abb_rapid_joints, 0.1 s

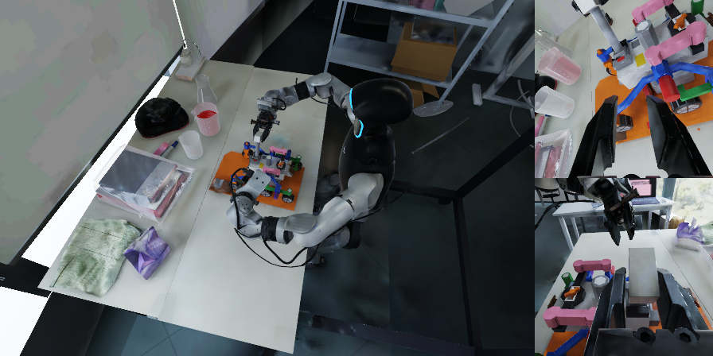R joints -71 -66 75 17 84 -14 63, 330 -58 192, 13 99 -11, 99 -13 0, 20. L joints -82 63 -91 35 -66 -47 -70, 328 84 164, 2 -89 -45, -83 23 -51, 21. Camera 200 532 902, 9 -53 -85, -99 -16 0
T_ROB_R: MoveAbsJ [-70.8,-65.9,75.4,17.1,83.6,-13.8,63.4], vmax, fine, tool0;
T_ROB_R: g_MoveTo 20.0;
T_ROB_L: MoveAbsJ [-81.9,62.8,-91.5,34.9,-65.7,-46.5,-69.6], vmax, fine, tool0;
T_ROB_L: g_MoveTo 21.4;

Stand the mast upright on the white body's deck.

T_ROB_R: MoveAbsJ [-72.9,-66.6,76.1,15.8,82.6,-11.2,62.0], vmax, fine, tool0;
T_ROB_R: g_MoveTo 0.0;
T_ROB_L: g_MoveTo 22.4;
